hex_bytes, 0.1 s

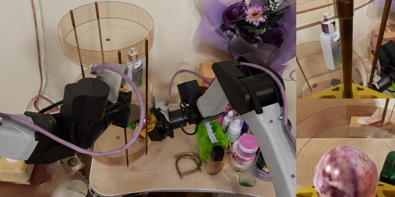R -14 725 616, -94 34 -4, -5 0 100, 34. L -59 475 515, 35 24 91, 93 1 -36, 5. Camera 806, 0 69 72, 100 0 0

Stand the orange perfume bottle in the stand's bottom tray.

7E48087E97F28067FCB59800800800800800800FF7
